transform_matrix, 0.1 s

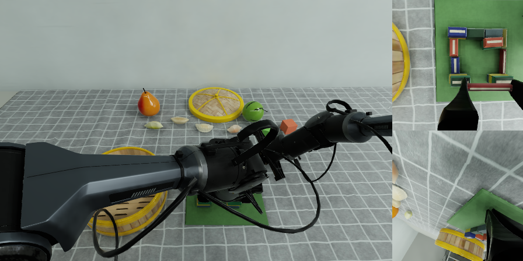R 383 -130 19, 10 60 -79, -89 -30 -34, 0. L 263 -38 62, 30 0 -95, -3 -100 -1, 63. Camera 4 27 507, 73 -1 -68, -1 -100 0
right matrix: 0.443 -0.891 0.100 0.383 -0.740 -0.300 0.602 -0.130 -0.507 -0.341 -0.792 0.019; gripper: 0.000
left matrix: 0.953 -0.032 0.301 0.263 -0.032 -0.999 -0.004 -0.038 0.301 -0.006 -0.954 0.062; gripper: 0.063

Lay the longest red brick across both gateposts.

right matrix: 0.444 -0.891 0.094 0.381 -0.742 -0.307 0.597 -0.131 -0.503 -0.334 -0.797 0.017
left matrix: 0.953 -0.030 0.302 0.265 -0.031 -1.000 -0.003 -0.037 0.302 -0.007 -0.953 0.060; gripper: 0.059
